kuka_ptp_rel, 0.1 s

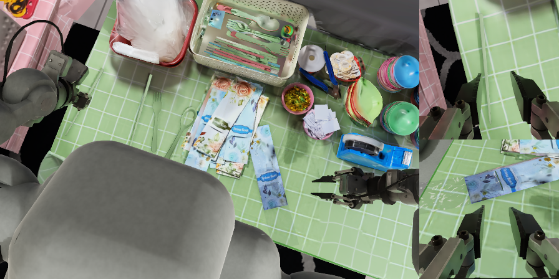R joints -53 44 -7 58 5 38 -73, 250 -252 81, -20 71 -68, 97 26 -1, 28. L joints 83 -35 -7 -104 -65 41 -22, 266 336 95, 22 -4 -98, -14 -99 1, 29. Camera 65 -57 1495, 15 5 -99, 34 -94 0

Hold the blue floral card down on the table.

R: PTP_REL {A1 0.57, A2 0.45, A3 -0.42, A4 -0.45, A5 -0.56, A6 0.47, A7 -0.32}
R: GRIP(28.3)
L: PTP_REL {A1 -1.49, A2 0.86, A3 2.24, A4 0.19, A5 -2.01, A6 -0.60, A7 -1.25}
L: GRIP(27.7)
